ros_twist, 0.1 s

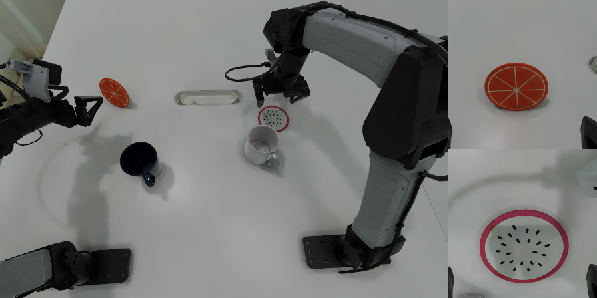R 406 -187 66, 0 -1 -100, 7 -100 1, 97. L 392 328 141, 80 -32 -51, -37 -93 1, 97. Camera 50 -5 560, 39 -4 -92, -6 -100 2

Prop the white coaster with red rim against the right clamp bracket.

right_twist: {linear: {x: 0.006, y: -0.001, z: -0.022}, angular: {x: 0.00, y: 0.00, z: 0.00}}
right_gripper: {position: 0.098}
left_twist: {linear: {x: 0.000, y: 0.000, z: 0.000}, angular: {x: 0.00, y: 0.00, z: 0.00}}
left_gripper: {position: 0.098}
